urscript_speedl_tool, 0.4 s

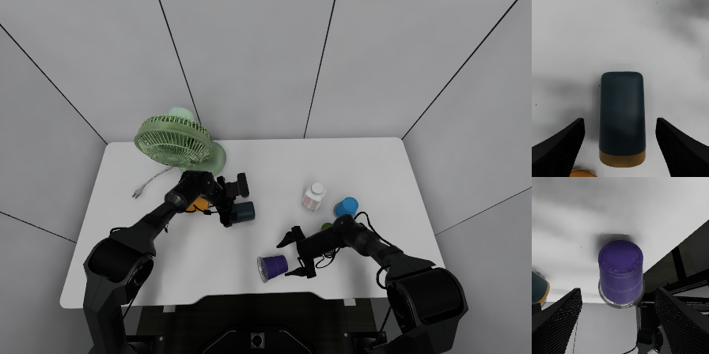R 71 808 159, -67 72 -18, 26 0 -97, 76. L -90 809 321, 33 94 6, 20 -1 -98, 76. Camera 885, 1 88 47, 100 -2 0

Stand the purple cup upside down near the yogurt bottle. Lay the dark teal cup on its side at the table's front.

speedl(in_tool([0.000, 0.001, 0.000, 0.00, 0.00, 0.00]), a=5) # right
rq_move(61) # right
speedl(in_tool([0.000, 0.000, 0.000, 0.00, 0.00, 0.00]), a=5) # left
rq_move(63) # left
